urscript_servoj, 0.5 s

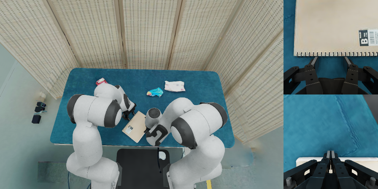R joints 13 11 16 -162 -20 175 129, 303 -42 27, 3 4 -100, -81 58 0, 1. L joints -13 20 -2 -141 -37 148 99, 406 104 19, -20 -28 -94, -81 58 0, 50. Camera -86 15 1228, 50 1 -87, 3 -100 1
servoj([0.2231, 0.1965, 0.2770, -2.8232, -0.3454, 3.0511, 2.2465]) # right
rq_move(252) # right
servoj([-0.2350, 0.3553, -0.0272, -2.4540, -0.6394, 2.5843, 1.7329]) # left
rq_move(106) # left

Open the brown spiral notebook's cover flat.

servoj([0.1870, 0.1836, 0.3211, -2.8217, -0.3172, 3.0395, 2.2250]) # right
rq_move(255) # right
servoj([-0.2373, 0.3665, -0.0286, -2.4558, -0.6431, 2.6009, 1.7357]) # left
rq_move(105) # left
